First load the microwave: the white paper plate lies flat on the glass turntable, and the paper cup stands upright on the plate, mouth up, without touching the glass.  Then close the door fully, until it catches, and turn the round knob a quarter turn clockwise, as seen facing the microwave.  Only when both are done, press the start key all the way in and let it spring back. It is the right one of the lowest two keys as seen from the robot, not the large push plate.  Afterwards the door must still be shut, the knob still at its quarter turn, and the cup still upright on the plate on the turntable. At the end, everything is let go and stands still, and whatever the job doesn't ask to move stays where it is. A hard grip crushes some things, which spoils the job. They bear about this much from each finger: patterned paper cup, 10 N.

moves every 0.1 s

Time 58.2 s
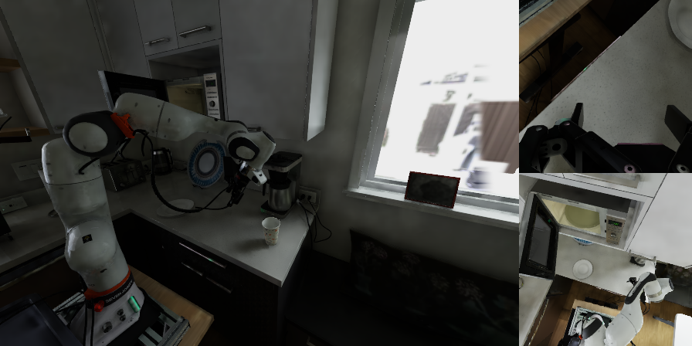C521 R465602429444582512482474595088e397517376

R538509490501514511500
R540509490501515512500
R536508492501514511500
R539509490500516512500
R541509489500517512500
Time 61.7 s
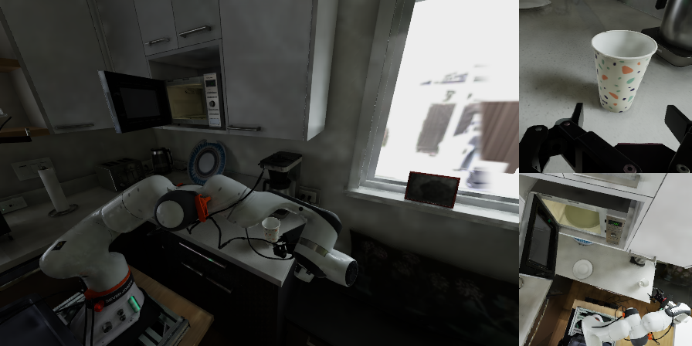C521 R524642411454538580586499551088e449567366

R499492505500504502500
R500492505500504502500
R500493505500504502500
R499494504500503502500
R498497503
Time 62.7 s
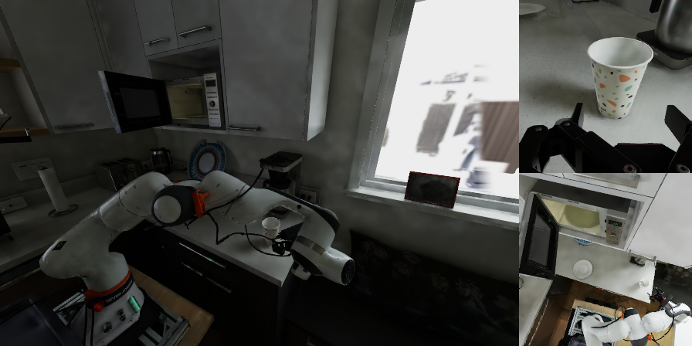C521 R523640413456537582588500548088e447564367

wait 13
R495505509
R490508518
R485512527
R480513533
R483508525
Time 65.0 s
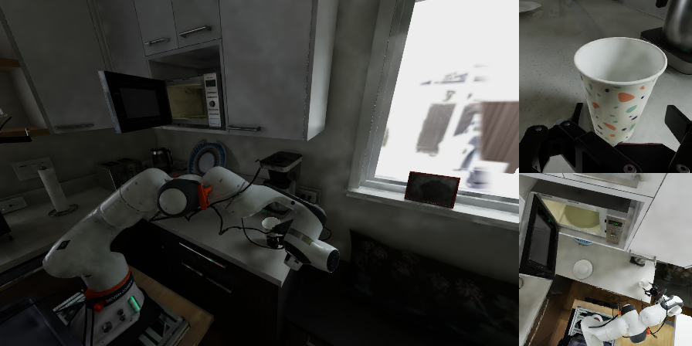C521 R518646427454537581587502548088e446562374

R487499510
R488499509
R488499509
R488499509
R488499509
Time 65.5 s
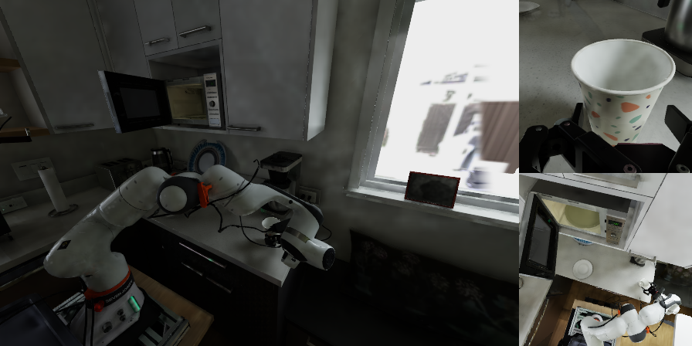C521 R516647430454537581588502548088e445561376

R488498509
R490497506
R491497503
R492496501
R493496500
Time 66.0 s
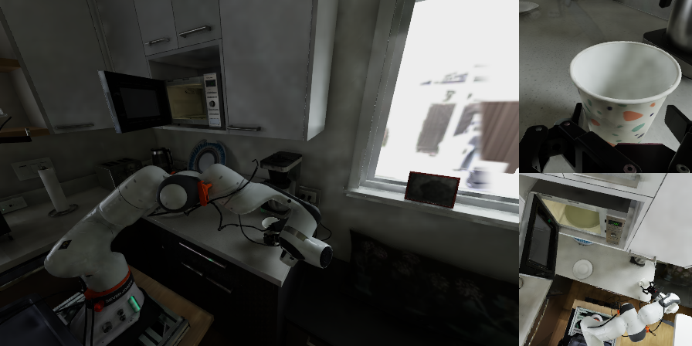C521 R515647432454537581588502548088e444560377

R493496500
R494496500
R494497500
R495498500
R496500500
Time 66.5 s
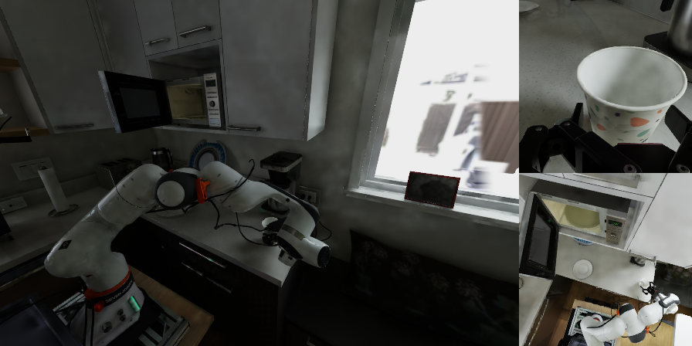C521 R513646432455537582588500548088e443557377

R498501500
hold
hold
hold
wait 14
R500497500499500500492
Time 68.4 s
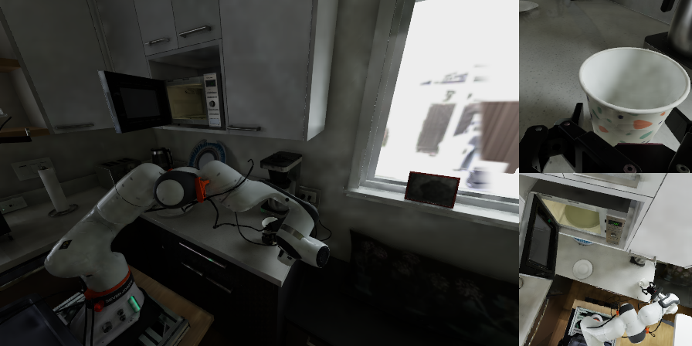C521 R513646432456537582588500548088e443556377

R500493500499500500492
R500481500500500501494
R499469500
R496459501
R491452501
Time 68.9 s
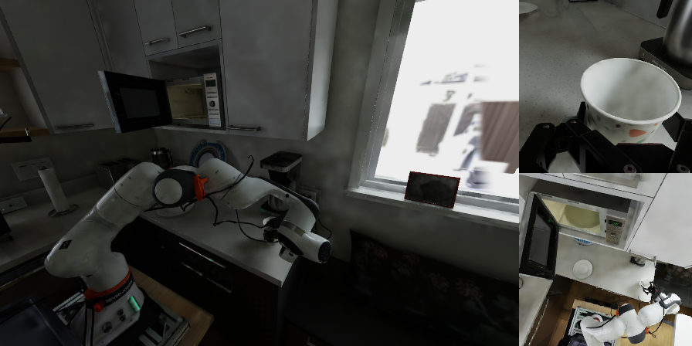C521 R515640432456537582588498548080e441555377

R479455506
R466462511
R452475516499499503500
R444485519498499503500
R443492518497499502500
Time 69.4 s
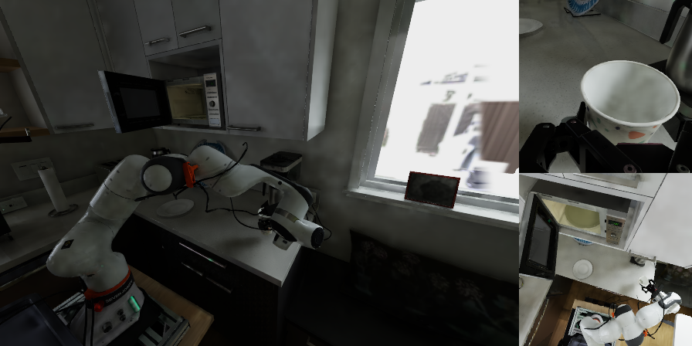C521 R508630437455536582587499548080e436546378

R442495518
R441496516
R441495515
R440495515499499498500
R439494516
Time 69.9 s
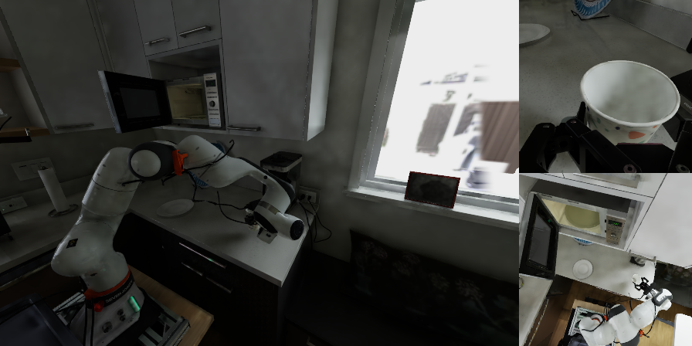C521 R493631445454536581587501549080e427537381

R440494517500498498500
R440494518
R441493519
R443493518
R444493519500500499500
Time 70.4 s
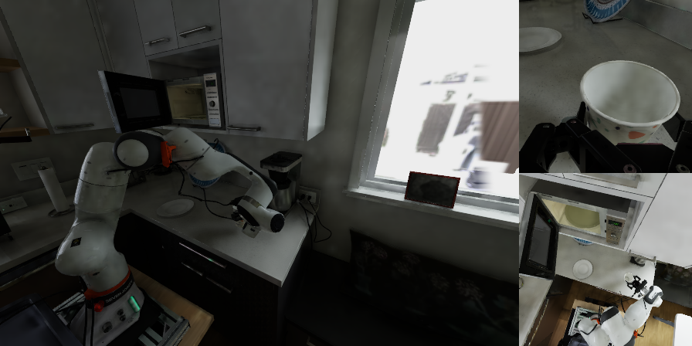C521 R473631454452537579586502551080e416528382

R444493519
R445493519500500498500
R445493518
R444493518501499498500
R445492517
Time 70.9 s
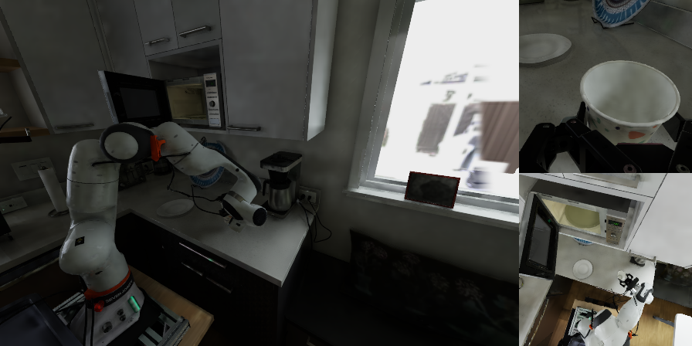C521 R457631462450537579585502553080e408523382

R445493517
R446494517
R446494517
R446494517500499498500
R446493516
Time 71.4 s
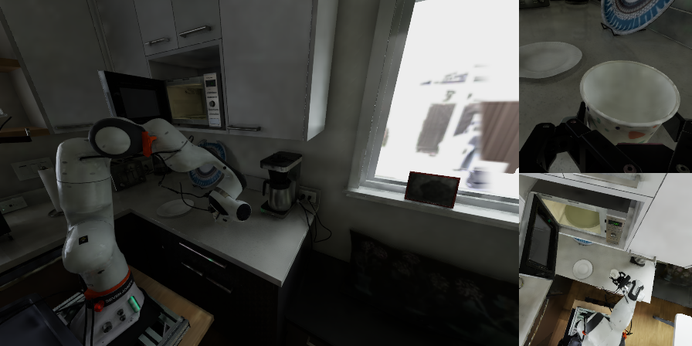C521 R440631471449536578584502554080e400519381

R447493516
R448494515
R447494515500499497500
R448494514500499497500
R448494514500499497500
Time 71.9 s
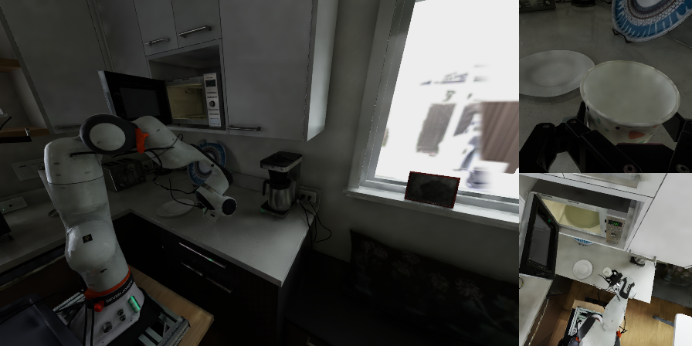C521 R423630479448537578584502555080e393517381

R448495514
R449495514500499497500
R449495513500498497500
R450495514500498497500
R451495513
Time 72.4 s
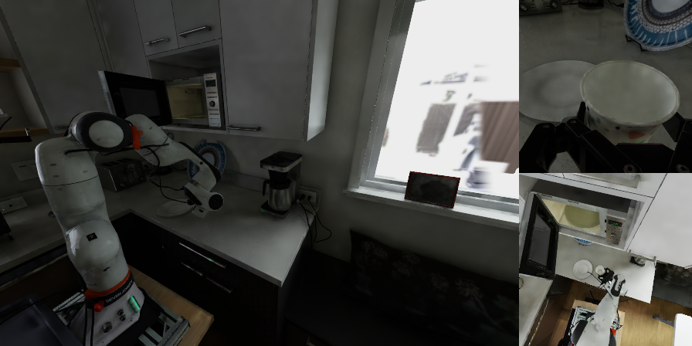C521 R407630487447537577583502556080e387515381

R451496513
R451496513
R452496512501499498500
R452496512501498498500
R452496513501498497500
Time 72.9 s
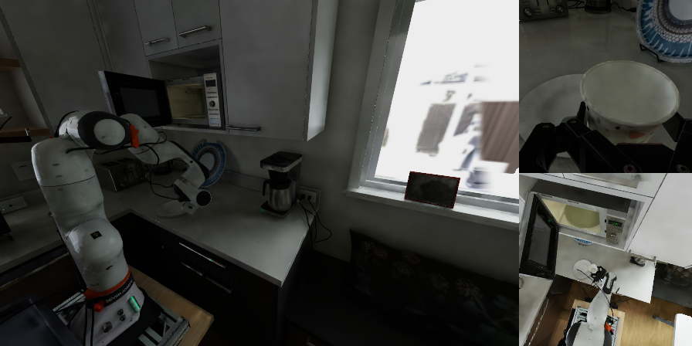C521 R390630495446536576582502557080e382515382

R453497513500498497500
R453497513500498497500
R453496515500498497500
R455495516501499497500
R456498518501499497500
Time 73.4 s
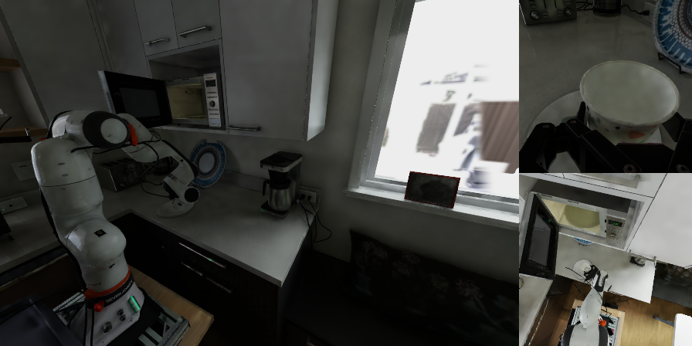C521 R374630501445537575581502558080e379515384

R456502518501498497500
R465504515500498497500
R473515512
R482522509
R488525507
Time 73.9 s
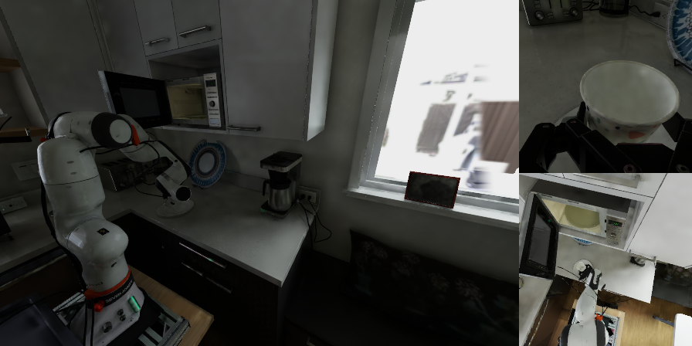C521 R361632506445537575581502559080e377516388

R492525505
R495522504
R495518503
R495514503
R495511502
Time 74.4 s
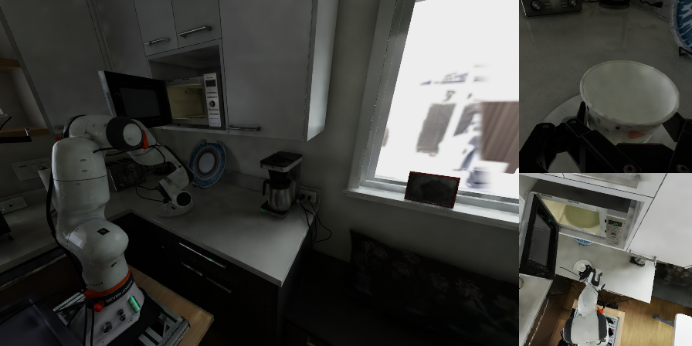C521 R361640507445538575581502558080e380519394

R496509502
R496508501
R496508501
R496505501
R496502501
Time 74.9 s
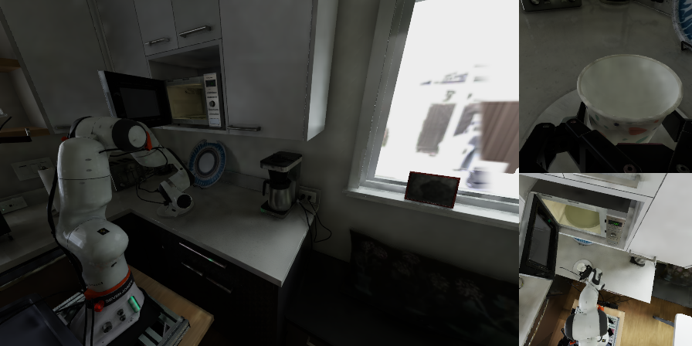C521 R361644507446539574581502558080e381520397

R496500501
R496498500
R496498500
R496498499
R497498499
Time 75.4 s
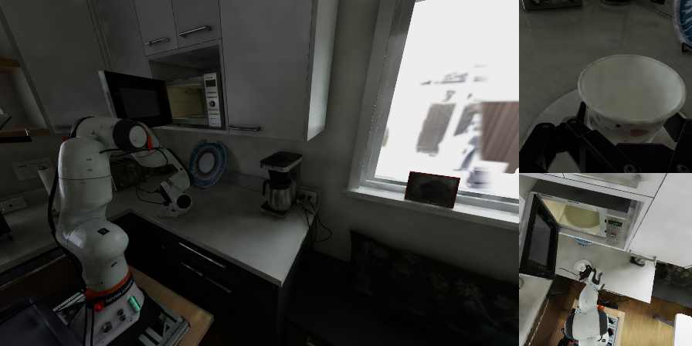C521 R360644508445538575581500559080e381520398

R498498499
hold
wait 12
R505499492500500500508
R510498486500500500508
R518496475500500500506
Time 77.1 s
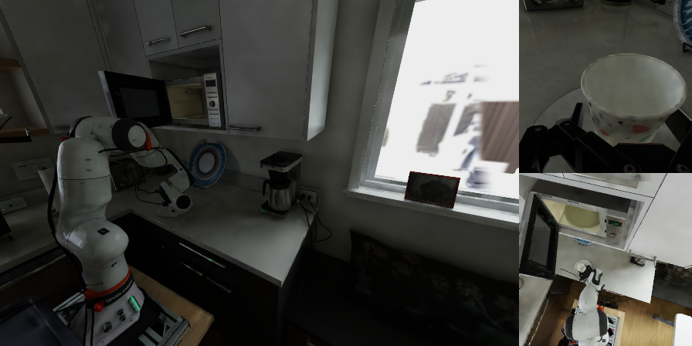C521 R360644507445538575581500559089e381520397

R525494467
R530494460501498497500
R531494456502496494500
R525494462502496494500
R523495462503494491500
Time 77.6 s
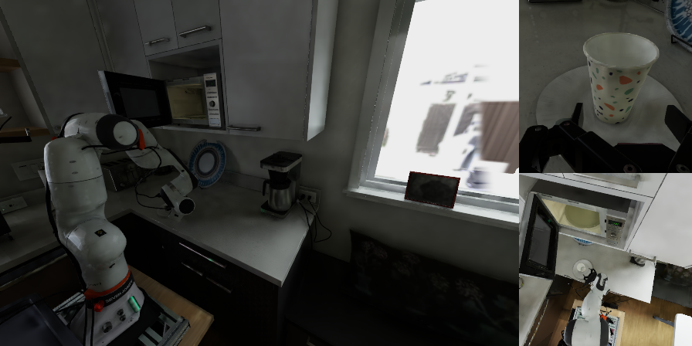C521 R371643494447539575580496559089e381517389

R522496462503493489500
R522496463503492488500
R517496472503494491500
R515496475503494492500
R513497478502494492500
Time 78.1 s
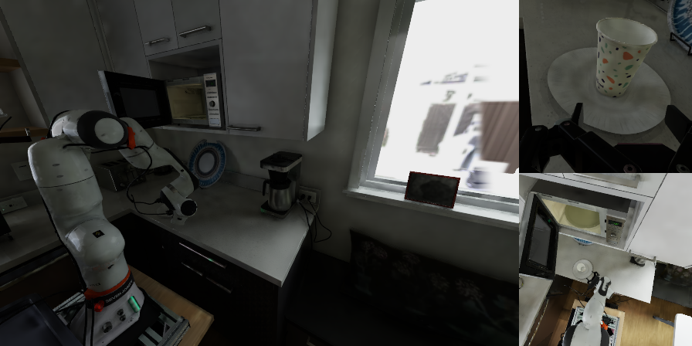C521 R378643483448543573576484563089e379514381

R512498480502494493500
R512498482502495494500
R511498484501496495500
R510498486501496495500
R509498488501496496500
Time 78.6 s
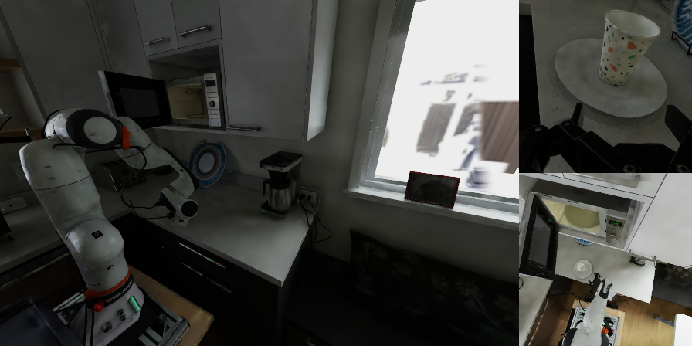C521 R381643478448545572572478566089e378513378

R508498489501497496500
R508498489501497496500
R508499490501497496500
R507499492511487482500
R505499494522478468500
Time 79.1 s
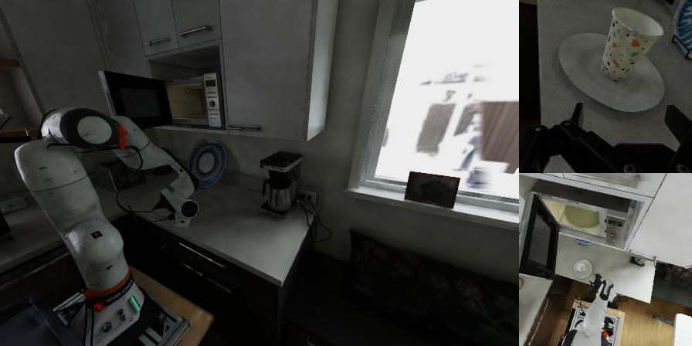C521 R383642475449546572565466568089e378513376

R504499496530470455500
R504499497535466449500
R504499497536465448500
R504499498536465448500
R504499498530472458500
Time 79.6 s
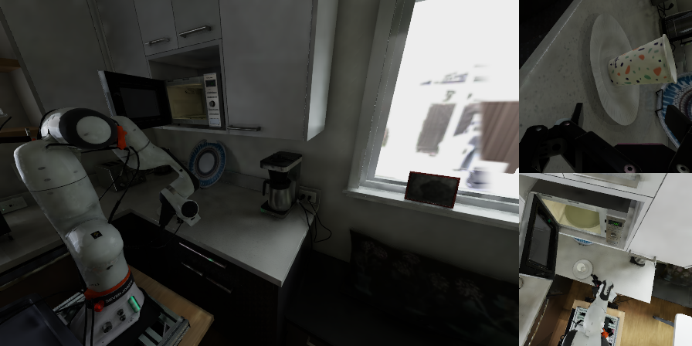C521 R383642475448547572506418557089e378513376

R504499498523478467500
R505499498514486480500
R505499499507492489500
R505499499504496495500
R505499499502497497500
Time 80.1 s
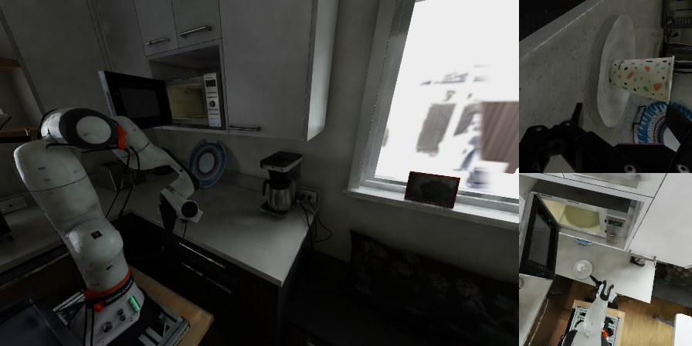C521 R383642475448547572474412539089e378513376

R505499499501498498500
R505499499
R504499499
R503499500
R502499501
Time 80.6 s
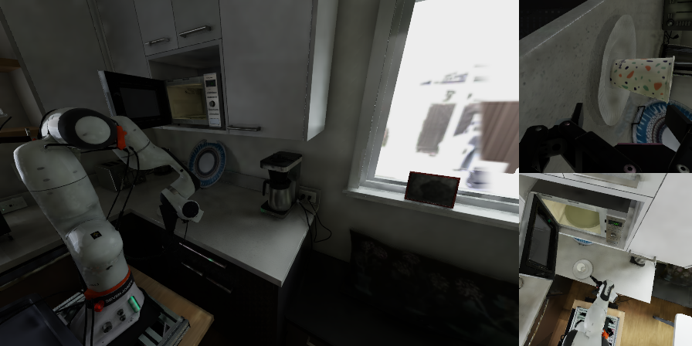C521 R384642474448547571473412538089e378513376

R501499502
R500500502
hold
hold
hold
hold
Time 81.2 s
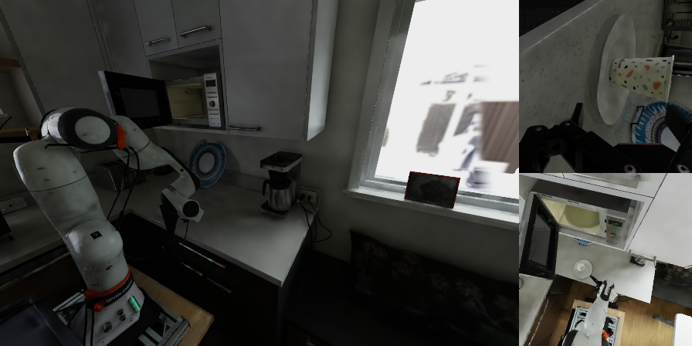C521 R384642474448547571472412538089e378513376

R498505502500500500460
R497510504500500500460
R495520507500500500460
R493530511500500500460
R491536516500500500466
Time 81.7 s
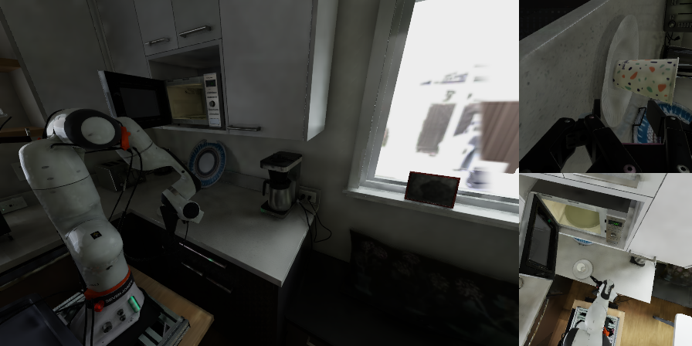C521 R383645475448547571472412537049e380514379

R489539519500500501476
R487534522500501501486
R486527524
R486518525
R487512523
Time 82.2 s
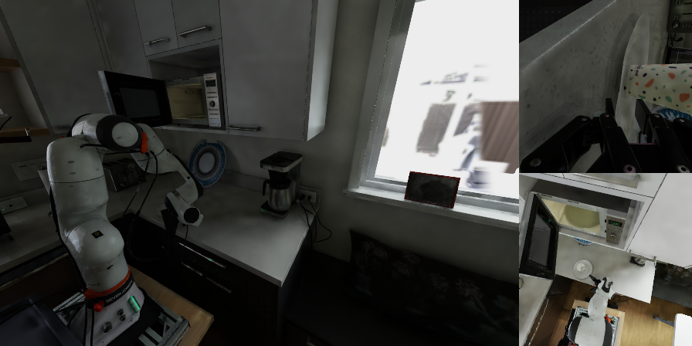C521 R379653481446545571473411537030e385517389

R489509520
R493508514
R494509511498502498500
R495510510498502497500
R494510510498502498500
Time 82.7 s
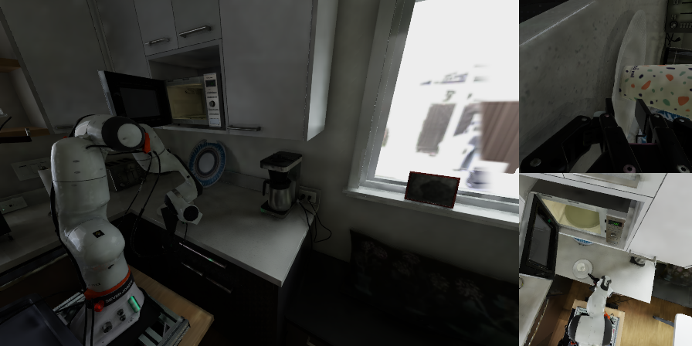C521 R377653485446545571473410536030e385518391

R493510510498502498500
R493510511498502498500
R494510509498502498500
R496510506498502498500
R498510504498502498500
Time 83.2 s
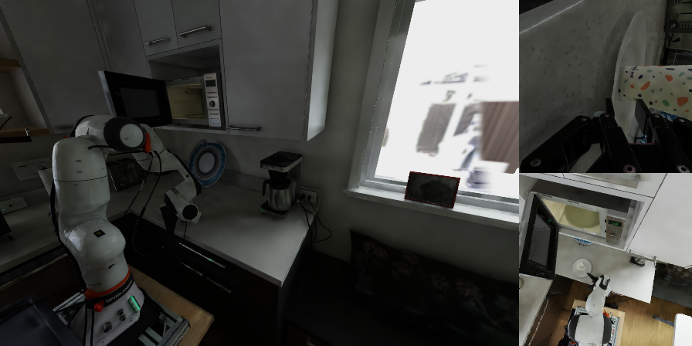C521 R375652488446545571473410536030e385519392

R499510503498502498500
R499510503498502498500
R499510503498502498500
R498509502
R498506502
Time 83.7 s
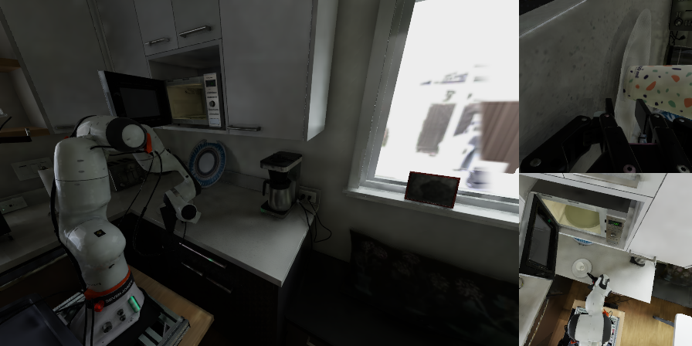C521 R374654488447546571473411537030e385519393

R500504501
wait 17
R499498499
R497498502
R496499504
R495499505
R494499508
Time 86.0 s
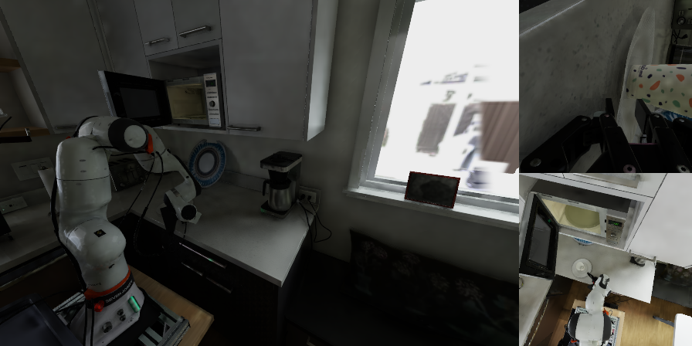C521 R375655489448547572472412538030e385520394

R492499510
R491500510
R492501508
R493503505
R495503504
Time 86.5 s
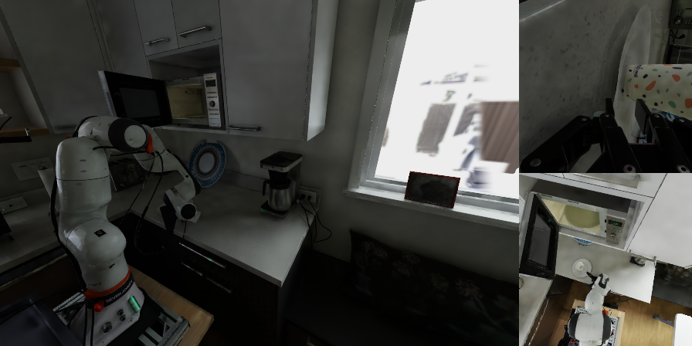C521 R373654490448546572472411537030e385520395

R495504504
R495504504
R496504503
R497503503
R499503502
R500503501
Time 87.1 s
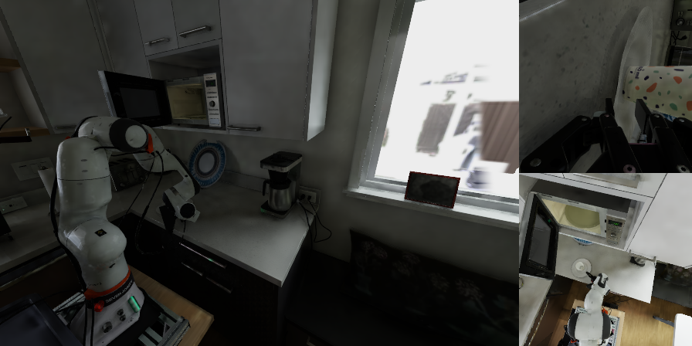C521 R372655491448547571472412537030e385520395

R501502500
hold
hold
hold
hold
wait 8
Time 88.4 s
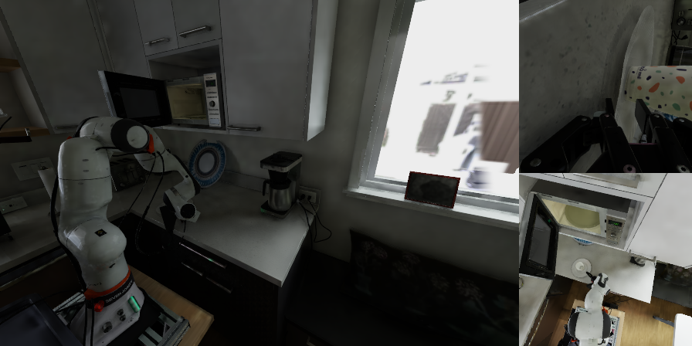C521 R372655491448547571472412538030e385520396

R501499500500500500470
R500499500500500500470
R500499500500500500473
R499499500500500500484
R499499500500500500494
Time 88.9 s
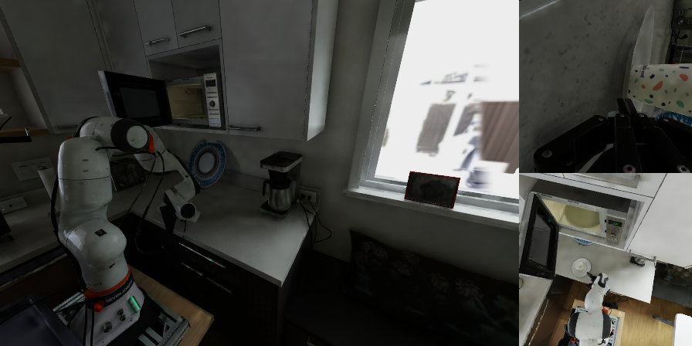C521 R373655492448547571472412538004e385520396

R499499499
hold
R499500498
R499500498
R499500498
R499501498
R499501498
R499501498
R499501498
R499500498
R499500498
R499499498501499501496
R499497499502499502496
R499493499505499505496
R499488500509499507496
R501484500510500507496
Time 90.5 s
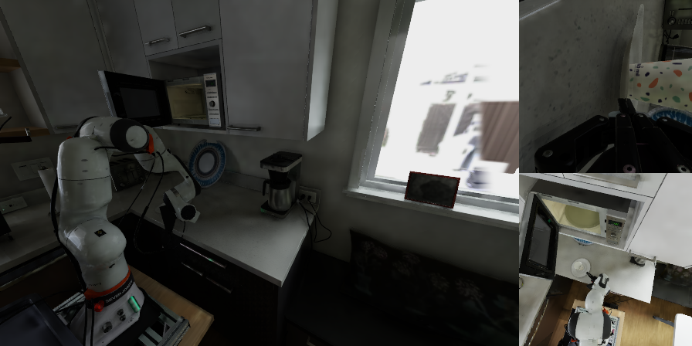C521 R372653491446542573477409535002e385520395

R502482500511500506497
R503478500510499504500
R503474500509499503500
R503467501509499502500
R502462501508499502499
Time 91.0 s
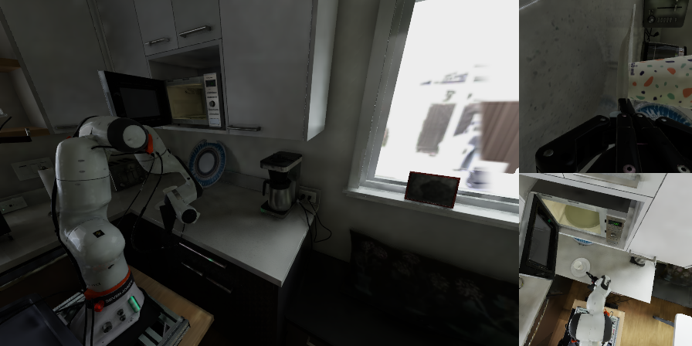C521 R372647491445533576482406528001e386519393

R501469500507498501499
R501477500505498501499
R501484499503499502499
R501489500503499502499
R501491501502499502499
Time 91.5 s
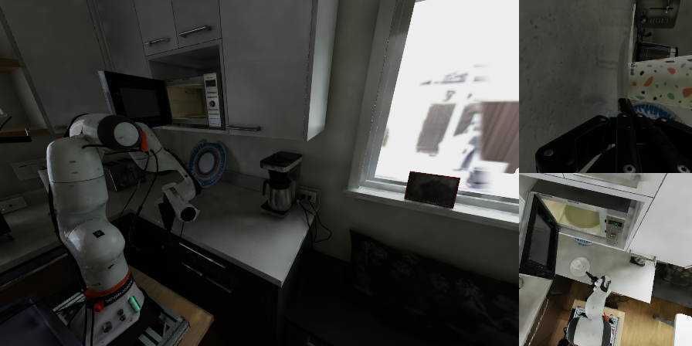C521 R372642491445531577482405525001e384517390

R502491501503499502499
R502492501
R502494501
R501497501
hold
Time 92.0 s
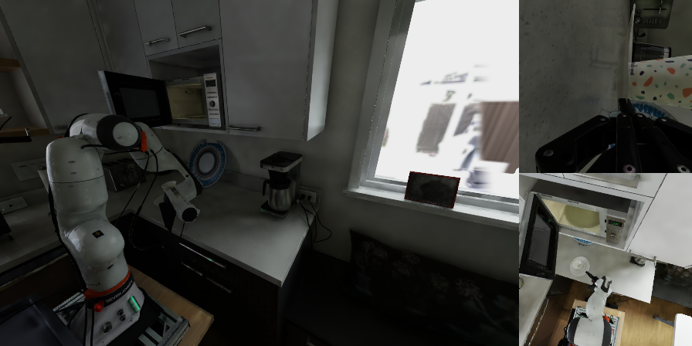C521 R372640491444528578483404523001e384517389

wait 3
R501496499
R502492498
R506480495
R509469492499500500499
R514453486499500501499
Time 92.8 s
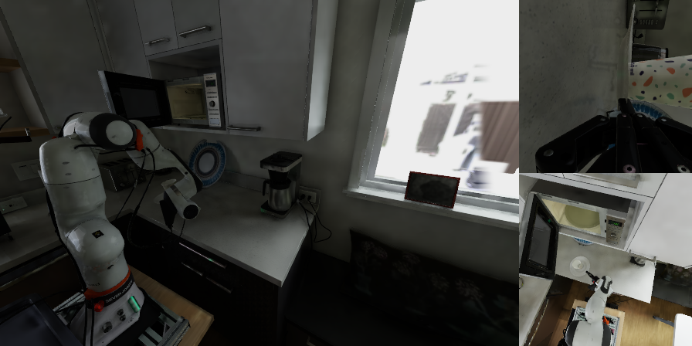C521 R374635491442528577484404523001e381515384

R517440482
R519430478
R518425476500500501499
R517423474
R517424474
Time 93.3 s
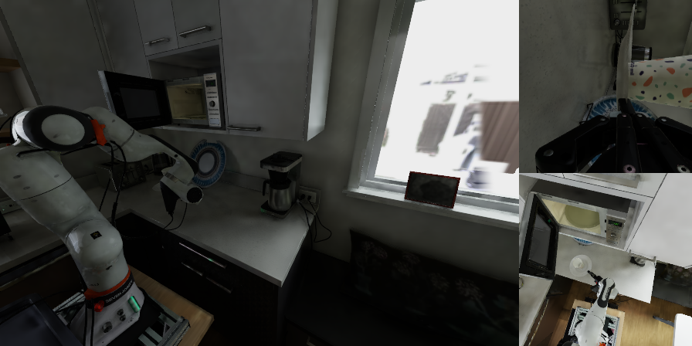C521 R381613486441528576485404524001e371511365

R518425474500501501499
R518426475
R518427476500500502499
R518427478
R520427480
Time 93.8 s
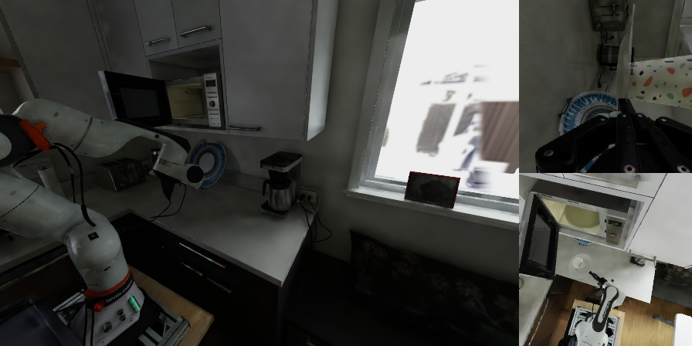C521 R388582476440527575487404524001e356515344

R521426483500500502499
R522426484
R522426486
R521426489500501501499
R520426492499502501499
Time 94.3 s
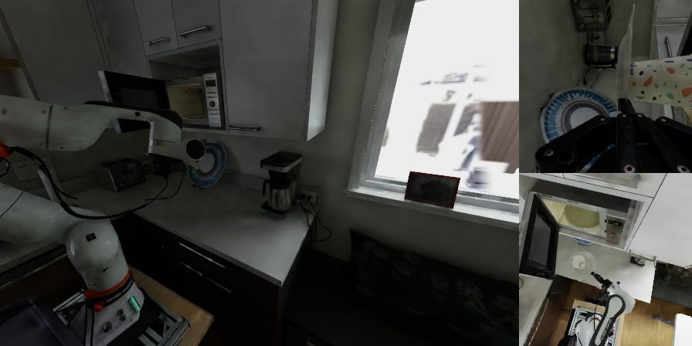C521 R395555468440526576489404524001e350519336

R517425496499504501499
R515425499499505501499
R511424504500506500499
R509423506500507500499
R507426512500509500499
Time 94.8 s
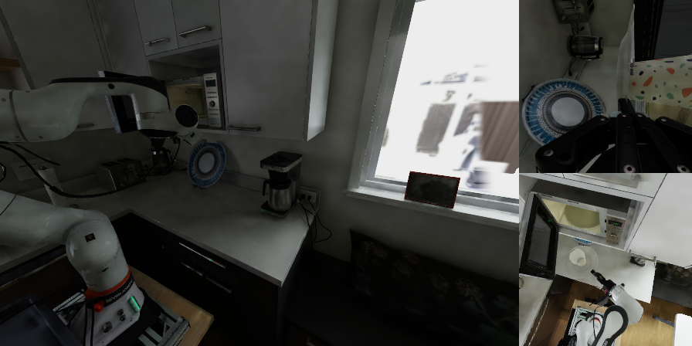C521 R398526466445525580492403525001e346521332

R506429518499510499499
R505441532499511499499
R504451543499512499499
R503469553499511499499
R503481560500510500499
